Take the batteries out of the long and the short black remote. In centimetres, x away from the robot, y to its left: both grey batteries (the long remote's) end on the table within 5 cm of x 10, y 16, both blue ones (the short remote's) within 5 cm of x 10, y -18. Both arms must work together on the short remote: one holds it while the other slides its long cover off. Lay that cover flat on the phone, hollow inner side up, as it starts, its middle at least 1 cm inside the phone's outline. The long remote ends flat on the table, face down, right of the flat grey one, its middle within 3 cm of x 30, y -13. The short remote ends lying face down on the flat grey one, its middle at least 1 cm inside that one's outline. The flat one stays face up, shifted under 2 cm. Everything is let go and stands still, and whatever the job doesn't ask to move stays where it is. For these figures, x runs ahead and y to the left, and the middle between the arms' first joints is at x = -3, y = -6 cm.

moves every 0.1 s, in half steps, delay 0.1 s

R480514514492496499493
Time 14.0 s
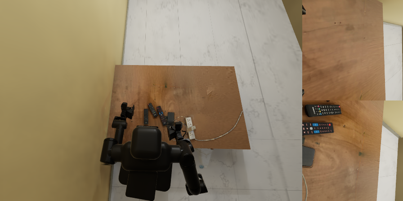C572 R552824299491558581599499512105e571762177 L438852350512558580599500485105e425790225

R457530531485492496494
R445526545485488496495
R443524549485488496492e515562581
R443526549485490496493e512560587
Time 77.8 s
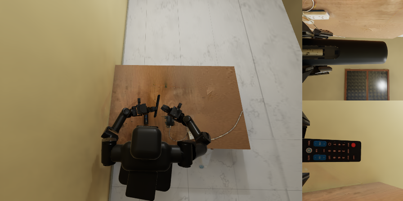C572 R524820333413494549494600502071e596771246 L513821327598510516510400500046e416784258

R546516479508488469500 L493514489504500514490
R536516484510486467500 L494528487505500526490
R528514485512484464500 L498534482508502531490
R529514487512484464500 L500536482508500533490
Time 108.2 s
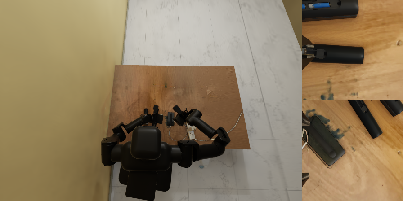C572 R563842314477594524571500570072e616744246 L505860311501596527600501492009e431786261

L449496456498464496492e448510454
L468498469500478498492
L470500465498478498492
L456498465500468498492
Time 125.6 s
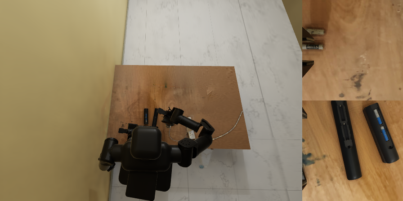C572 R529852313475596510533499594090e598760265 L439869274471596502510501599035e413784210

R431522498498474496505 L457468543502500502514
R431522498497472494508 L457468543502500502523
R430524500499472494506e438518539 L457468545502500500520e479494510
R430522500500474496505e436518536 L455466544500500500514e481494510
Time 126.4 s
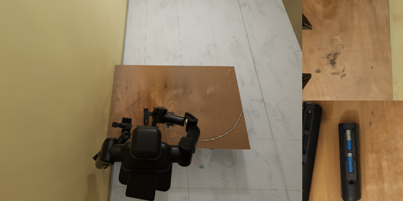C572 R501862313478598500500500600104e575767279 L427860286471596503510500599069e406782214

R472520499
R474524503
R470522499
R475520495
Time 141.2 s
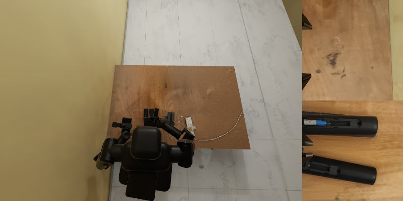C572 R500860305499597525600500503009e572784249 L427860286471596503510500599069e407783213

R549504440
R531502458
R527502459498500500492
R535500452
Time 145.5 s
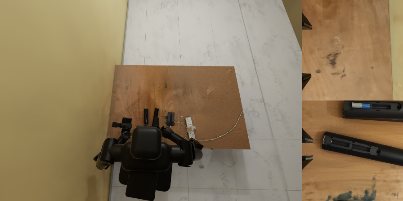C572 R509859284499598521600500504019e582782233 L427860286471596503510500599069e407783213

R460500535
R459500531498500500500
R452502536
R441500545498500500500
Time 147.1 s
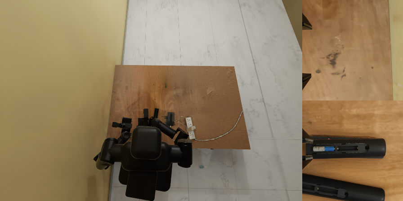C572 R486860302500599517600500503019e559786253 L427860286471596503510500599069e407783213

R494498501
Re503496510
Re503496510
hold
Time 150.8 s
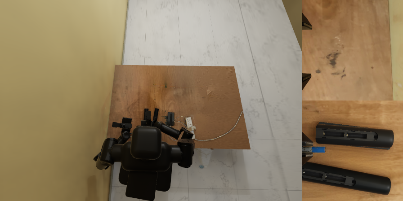C572 R495860294500598520600499504009e571784251 L427860286471596503510500599069e407783213

R543506433
R524506451
R525504455502498502492
R533502452
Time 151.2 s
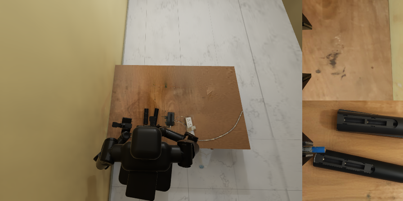C572 R501861286499597524600500503009e580782243 L427860286471596503510500599069e407783213

R546506432502500500492
R527504453
R525504453500500500492
R532504448504500502492
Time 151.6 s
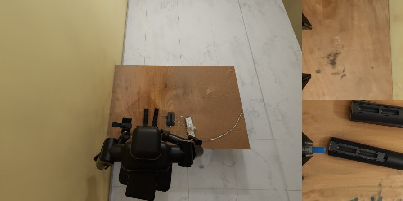C572 R508862277499597526600500503009e587779236 L427860286471596503510500599069e407783213

R544508432
R539526433502498500492
R530538448
R522532461
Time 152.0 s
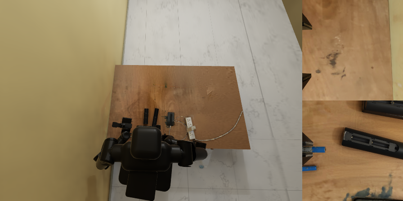C572 R516866266498596529600500504009e592776230 L427860286471596503510500599069e407783213

R514532480e493504479
R503534494e486510484
R502536496
R500528498
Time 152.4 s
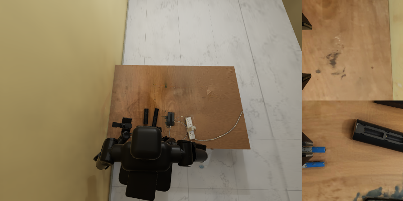C572 R518872264499596528600500505009e591777227 L427860286471596503510500599069e407783213

R498522500
R498516498
R498514498
R498516498
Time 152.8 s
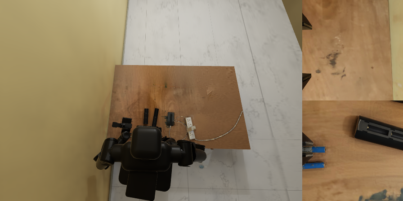C572 R518876264499596529600500504009e589778227 L427860286471596503510500599069e407783213

R498516498
R496514498
R496510498
R496504498
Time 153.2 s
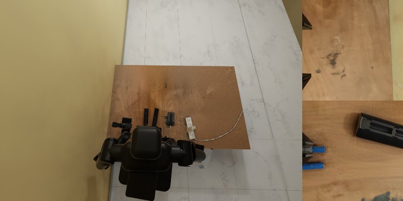C572 R518879264499596528600499504009e588779227 L427860286471596503510500599069e407783213

hold
hold
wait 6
R500500500500500500514
R500500500500500500508
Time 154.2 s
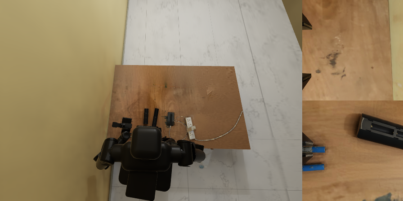C572 R518879264499596528600500504010e588779227 L427860286471596503510500599069e407783213

R500482500500500500510
R500464500
R500442500500500500519
R502430500500500500517
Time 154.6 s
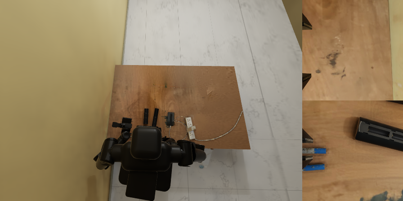C572 R517873263500596528600499504024e591777227 L427860286471596503510500599069e407783213

R500416502502500502540
R500408502500500502538
R500444500500500502527
R498480502502500502511e505496489
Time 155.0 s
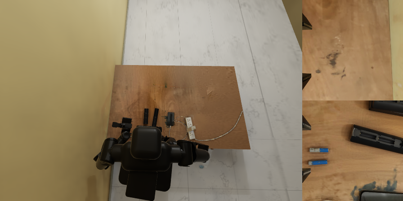C572 R517858264499596529600500504067e595774227 L427860286471596503510500599069e407783213

Re499500488
hold
hold
hold
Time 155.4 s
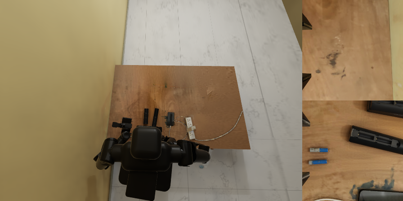C572 R518858264499596529600500504069e596773226 L427860286471596503510500599069e407783213

hold
hold
hold
hold
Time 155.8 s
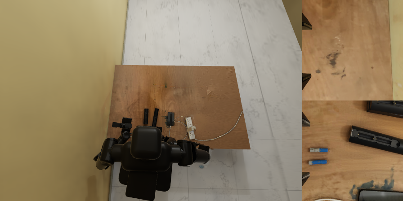C572 R517858264499596529600500504069e596773226 L427860286471596503510500599069e407783213

hold
hold
hold
hold
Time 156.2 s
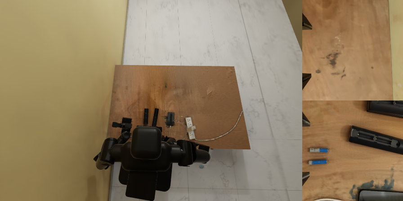C572 R517858264499596529600500504069e596773225 L427860286471596503510500599069e407783213

hold
hold
hold
hold
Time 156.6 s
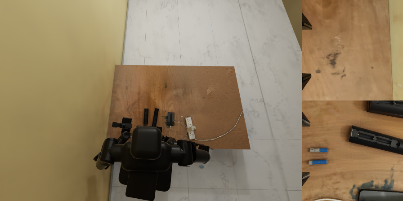C572 R517858264499596529600500504069e596773225 L427860286471596503510500599069e407783213

done
